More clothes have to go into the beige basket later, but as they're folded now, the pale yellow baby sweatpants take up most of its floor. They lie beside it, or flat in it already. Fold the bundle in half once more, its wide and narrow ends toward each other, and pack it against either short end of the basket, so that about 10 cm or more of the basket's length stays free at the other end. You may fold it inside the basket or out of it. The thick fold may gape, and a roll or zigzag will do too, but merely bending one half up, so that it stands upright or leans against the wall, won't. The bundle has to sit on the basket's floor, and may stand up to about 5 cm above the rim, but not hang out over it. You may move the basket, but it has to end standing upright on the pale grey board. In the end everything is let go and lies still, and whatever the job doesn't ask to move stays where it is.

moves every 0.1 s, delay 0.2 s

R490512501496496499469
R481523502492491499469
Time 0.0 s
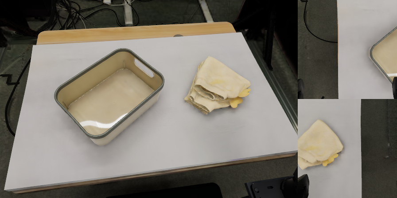C558 R598562339495587550599498513098 L423565316495588547599499513098

R477529503490489498485
R476532504489488498500
R475532504490488497500
R477529505491489497500
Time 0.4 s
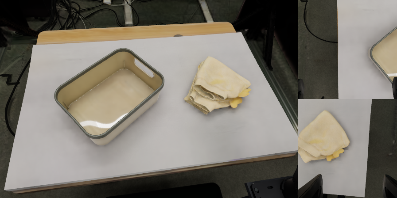C558 R592569339491591541598500522067 L423565316495588547599499513098

R477529505491488497500
R476531506491488497500
R477530505491488498500
R476531504490488498500
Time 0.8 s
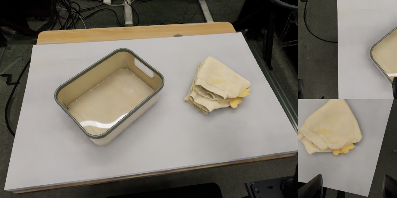C558 R584579340488595528594502535067 L423565316495588547599499513098

R474531504490487498500
R474530504491487498500
R474531504491487498500
R474530504491487499500
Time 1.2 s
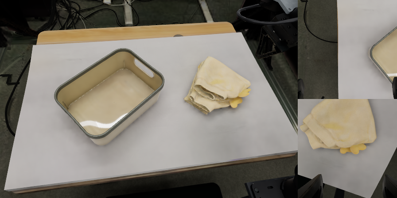C558 R576590341488598514588504547067 L423565316495588547599499513098

R475529504491488499500
R482520503494491500500
R483514503496492501500
R483511503497493502500
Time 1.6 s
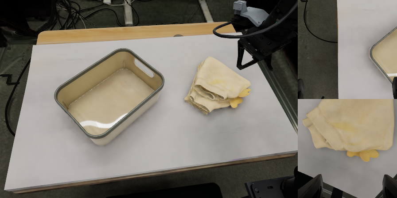C558 R569600342490600501582507557067 L423565316495588547599499513098

R482512504496493502500
R483510505497494502500
R485506506499495503500
R485502507500495503500
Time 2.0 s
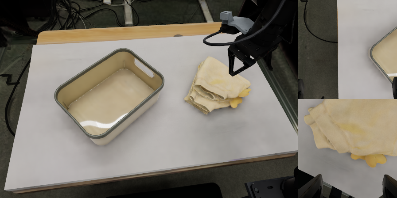C558 R565606341493599492578511562067 L423565316495588547599499513098

R486501507500496504500
R486502507500496503500
R486502506500496503500
R486500506501496503500
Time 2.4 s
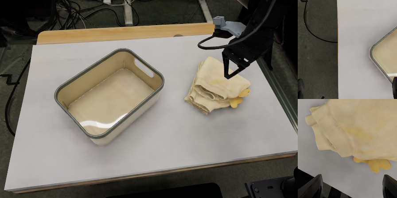C558 R564608342493599490576512564067 L423565316495588547599499513098

R488498506501497503500
R490496507502498504500
R491496506502499504500
R492496506502499503500
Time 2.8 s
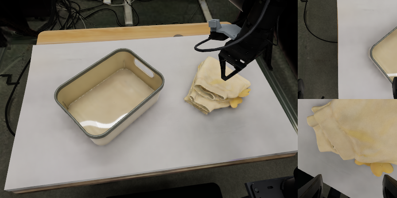C558 R562610342494599488574513566067 L423565316495588547599499513098

R492496506502499503500
R493497505501499503500
R495499502
R497500501
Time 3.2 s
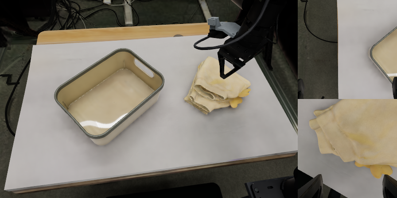C558 R561609343492599489574514566067 L423565316495588547599499513098

hold
hold
hold
hold
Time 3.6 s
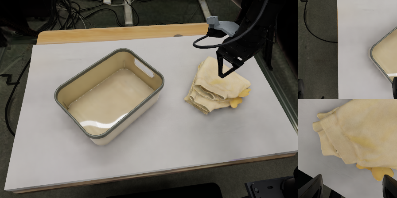C558 R560609343490599489573515567067 L423565316495588547599499513098

R499515499
R498530497
R501532490497501498500
R503533484495501497500
R503531488497502498500
R504528487496502498500
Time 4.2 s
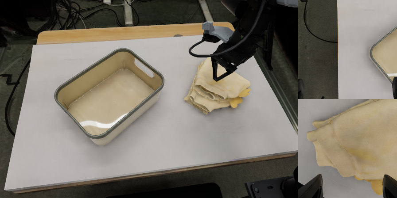C558 R558616345489599493572513568067 L423565316495588547599499513098

R505525487495503498500
R504523489496502498500
R504521489496502498500
R504519488496502498500
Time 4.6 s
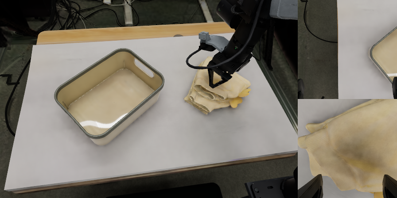C558 R558622344489599493572513568067 L423565316495588547599499513098

R504517489496502498500
R504516489496503498500
R505518487495502497500
R506519486495502497500
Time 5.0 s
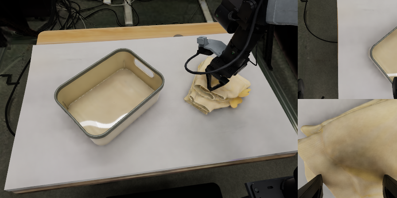C558 R557626344488599493572513568067 L423565316495588547599499513098

R507520485495502497500
R508519485495502496500
R508517484494502496500
R509517484494502496500
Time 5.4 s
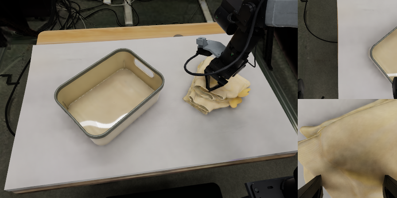C558 R557627345487599494572513568067 L423565316495588547599499513098

R509516484494502496500
R509516484494502495500
R509516484494502495500
R509516484494502495500
R509516484494502496500
R509516484494502496500
R509516484494502495500
R509516484494502495500
R509516484494502495500
R509516484494502495500
R500500500500500500500
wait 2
R501502498
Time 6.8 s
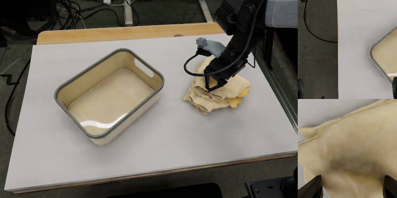C558 R556627345486599495572513568067 L423565316495588547599499513098

R501502498
R501502498
R501502498
R504496494496501497506
R506490490493502494506
R506490491494502495500
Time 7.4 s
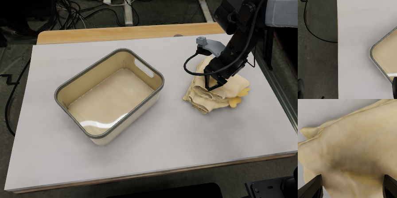C558 R556627345486599494572514568069 L423565316495588547599499513098

R506492495498503496500
R507494496500503497500
R508493494501502498500
R509493492501502498500
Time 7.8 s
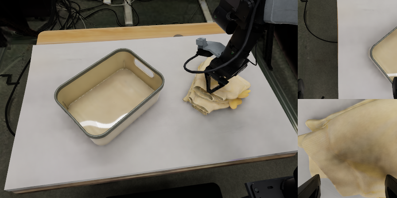C558 R557625342489599488572516567072 L423565316495588547599499513098

R509493492
R509492493501502498500
R508492495501502498500
R508493495501502498500
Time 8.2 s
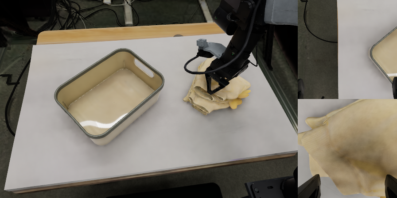C558 R557625341489599488573516567072 L423565316495588547599499513098

R508493495501502498500
R508493495501502498500
R507494497
R505496499
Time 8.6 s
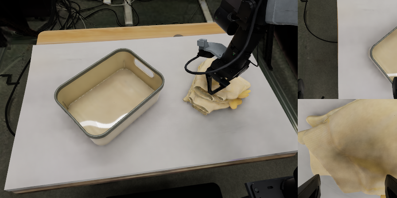C558 R558624340489599488573516567072 L423565316495588547599499513098

R503499499
hold
hold
hold
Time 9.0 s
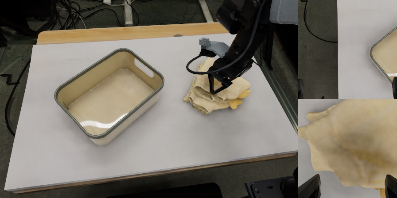C558 R559623340490599489573515566072 L423565316495588547599499513098

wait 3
R501507499501501500500
R502512499501502500500
R502511499
R500510502
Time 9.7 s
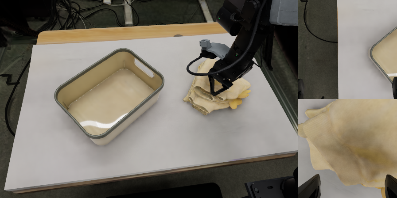C558 R559624339491599488574515566072 L423565316495588547599499513098

R499509503
R499510503
R499508503
R499509502
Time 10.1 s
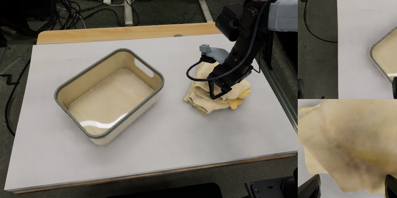C558 R560628338491599489575514565072 L423565316495588547599499513098

R500511501
R500513500
R500512500
R500511500
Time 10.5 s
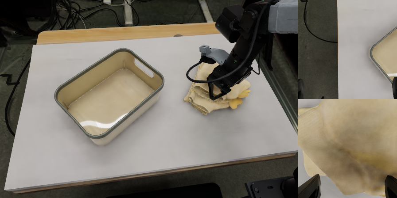C558 R560628338490599490575514565072 L423565316495588547599499513098

R500511500
R500511500
R500510499
R500509499
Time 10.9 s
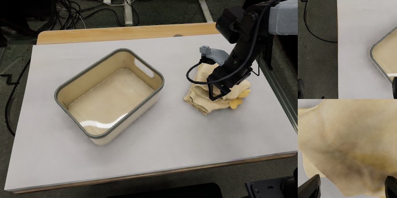C558 R560629338490599491575514565072 L423565316495588547599499513098

R500509499
R501509500
R501509499
R500508499
R500508499
R500508499
R501508499
R501508499
R500508499
R500508499
R500508499
R501508499
R501508499
R500508499
R500508499
R500508499
R500508499
R501508499
R501508499
R501510497499500500460
R502511495499500500460
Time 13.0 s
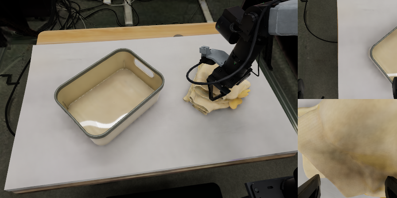C558 R560629338490599491575514565072 L423565316495588547599499513098

R502510494498500499460
R502509494497500499460
R502508495496500499460
R502508494496500499460
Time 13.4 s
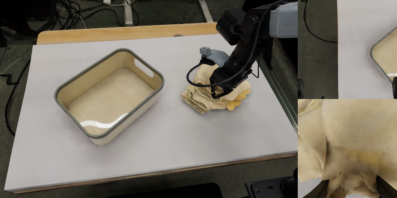C558 R560630338490599493575512565046 L423565316495588547599499513098

R502508495496500499490
R502508495496500499490
R502508495496500499490
R502508495497500499490
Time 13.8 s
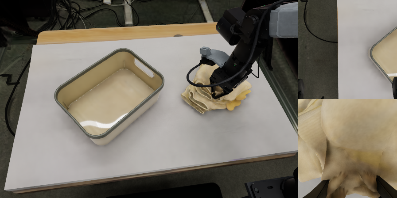C558 R560630338490599493575512565046 L423565316495588547599499513098

R502507495497500499490
R502507495497500499490
R502507495497500499490
R502507495497500499490
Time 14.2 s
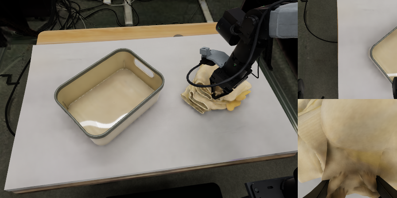C558 R560630338490599493575512565045 L423565316495588547599499513098

R501506495497500499490
R501506495497500499490
R501506495497500499490
R501506495497500499490
R501506495497500499490
R501506496497500499490
R501506496497500499490
R501506495497500500490
R501506496497500500490
R501506495497500500490
R501494497497500499490
R500483498497500500490
R498468501
R493455509
R488440516506500503490
R486432516508500504490
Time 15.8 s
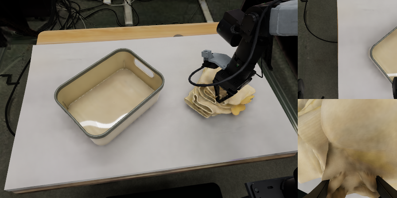C558 R562626334494599484575515564045 L423565316495588547599499513098

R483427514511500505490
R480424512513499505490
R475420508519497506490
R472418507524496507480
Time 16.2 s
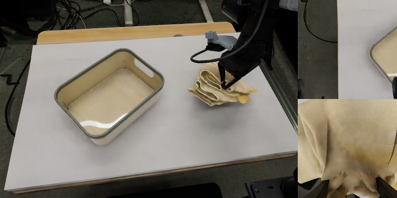C558 R559609336495598483576515564021 L423565316495588547599499513098

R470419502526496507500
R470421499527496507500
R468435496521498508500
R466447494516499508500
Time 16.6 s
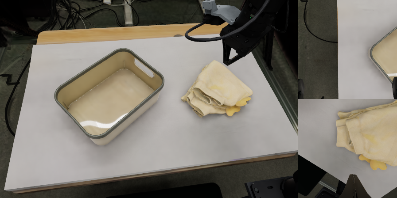C558 R550591336490600499571507570000 L423565316495588547599499513098

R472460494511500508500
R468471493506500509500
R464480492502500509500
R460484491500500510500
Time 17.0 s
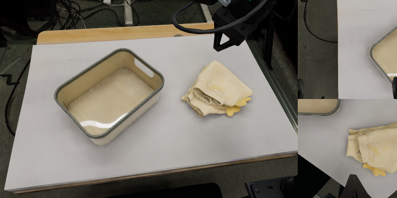C558 R539578333484598512568503573000 L423565316495588547599499513098

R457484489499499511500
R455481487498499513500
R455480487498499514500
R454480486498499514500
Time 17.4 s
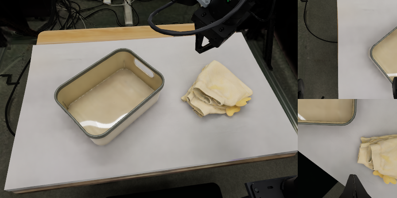C558 R529579331481598509567507574000 L423565316495588547599499513098

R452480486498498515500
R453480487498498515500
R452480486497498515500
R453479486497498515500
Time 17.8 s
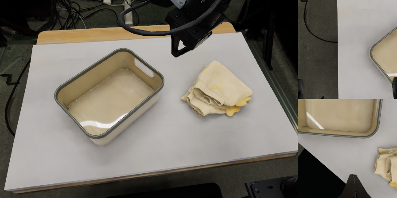C558 R514579327472596504564516575000 L423565316495588547599499513098

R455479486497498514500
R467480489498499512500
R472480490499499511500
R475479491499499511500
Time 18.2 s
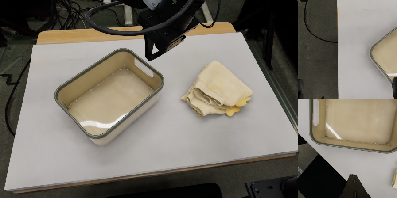C558 R502579324465594499562524575000 L423565316495588547599499513098

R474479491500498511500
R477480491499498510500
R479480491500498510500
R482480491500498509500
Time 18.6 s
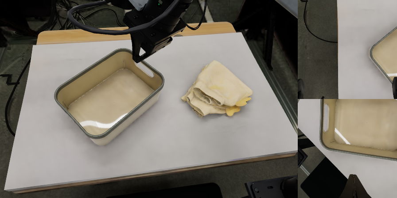C558 R496578323461592497561528574000 L423565316495588547599499513098

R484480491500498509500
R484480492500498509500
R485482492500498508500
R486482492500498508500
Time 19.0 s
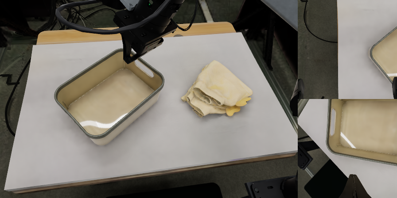C558 R493578322459591496560530574000 L423565316495588547599499513098

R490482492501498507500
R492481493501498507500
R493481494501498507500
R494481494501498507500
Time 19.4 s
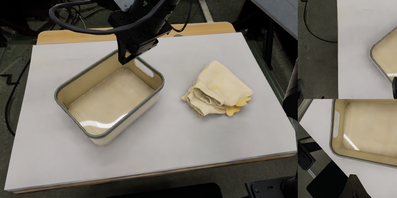C558 R491578322458591495559532574000 L423565316495588547599499513098

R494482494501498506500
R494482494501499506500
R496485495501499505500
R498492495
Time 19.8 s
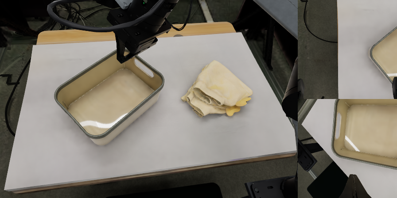C558 R490575321455589496558533575000 L423565316495588547599499513098

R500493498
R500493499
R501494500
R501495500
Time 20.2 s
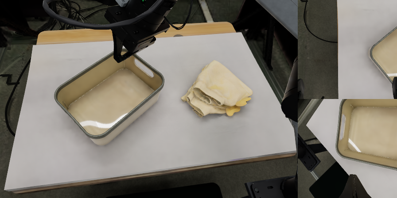C558 R489575320454589495557534575000 L423565316495588547599499513098

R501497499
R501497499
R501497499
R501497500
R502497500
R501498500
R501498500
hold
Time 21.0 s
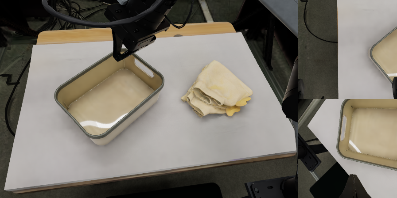C558 R489573320453588495556534575000 L423565316495588547599499513098

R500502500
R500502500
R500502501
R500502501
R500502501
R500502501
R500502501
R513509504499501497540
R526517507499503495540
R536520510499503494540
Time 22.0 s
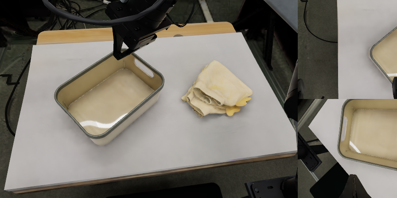C558 R490574320453588495557534575017 L423565316495588547599499513098

R529509510500503497540
R530508512501503497531
R532513512501502496511
R539519514500503494500
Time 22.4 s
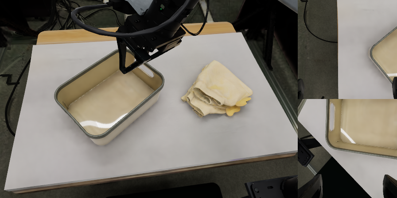C558 R498580321458591494561533572073 L423565316495588547599499513098

R528513513501502496500
R529513512502502496500
R532515511502502495500
R540519513501503494500
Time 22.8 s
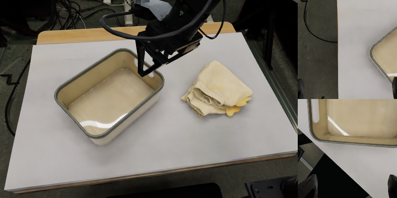C558 R508585324463593493566531568079 L423565316495588547599499513098

R529513513502502496500
R530514512502501495500
R533516512501501494500
R540520514501502493500
